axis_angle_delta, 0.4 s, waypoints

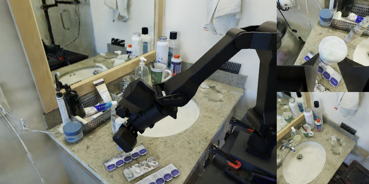R 367 255 102, 66 19 -73, 28 -96 1, 31. Camera 37 577 524, 54 -67 -51, -78 -62 -1

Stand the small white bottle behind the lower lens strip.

position: -1.3 1.6 -0.3; rotation: 0.00 0.00 1.00 2.0; gripper: 2.0
